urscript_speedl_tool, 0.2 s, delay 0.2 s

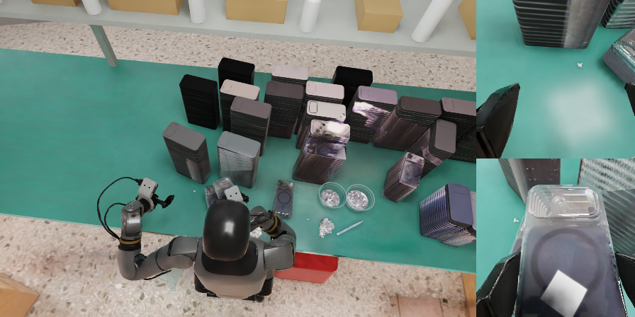R -28 1022 418, -35 58 74, 90 0 43, 74. L -274 1005 428, 38 61 70, 90 -7 -43, 82. Camera 1171, 1 87 50, 100 -1 0

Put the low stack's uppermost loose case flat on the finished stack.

speedl(in_tool([-0.047, -0.082, 0.108, -0.14, 0.06, 0.12]), a=5) # right
rq_move(61) # right
speedl(in_tool([0.000, 0.000, 0.000, 0.00, 0.00, 0.00]), a=5) # left
rq_move(0) # left
